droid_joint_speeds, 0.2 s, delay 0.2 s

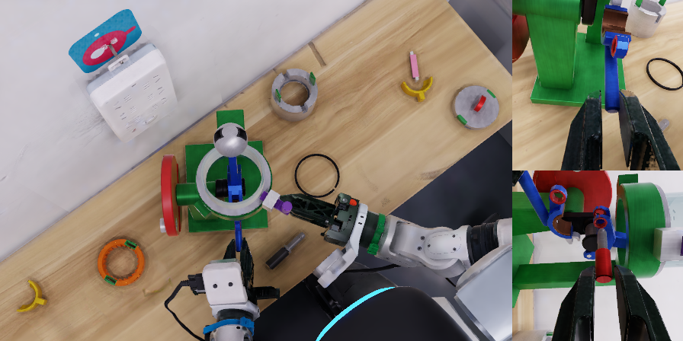R joints -4 -44 56 -12 -57 18 -38, 221 -63 150, 82 58 0, 4 -5 100, 11. L joints 3 30 -36 -18 -26 11 8, 216 23 92, 71 -57 -41, -55 -81 19, 10. Camera 127 59 1050, 17 -12 -98, -60 -80 0

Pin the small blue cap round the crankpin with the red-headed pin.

[0.00, 0.00, 0.00, 0.00, 0.00, 0.00, 0.00, 1.00, -0.04, -0.15, -0.02, 0.44, 0.16, -0.52, -0.19, 1.00]
